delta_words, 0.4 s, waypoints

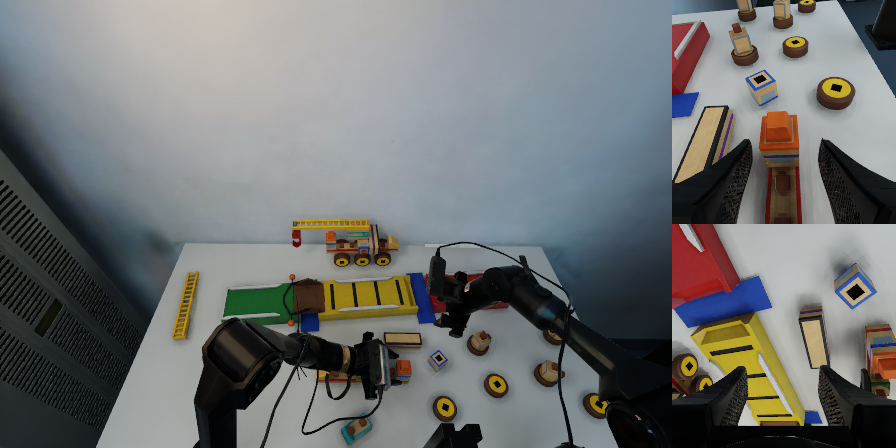R 234 711 407, -28 92 26, -27 19 -94, 53. L 125 807 313, 85 52 4, -1 9 -100, 52. Camera 872, -1 72 70, 100 1 0

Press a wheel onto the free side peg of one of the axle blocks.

R left 1 tipaway 0 close 1 L left 10 up 17 away 1 tipright 2 open 1
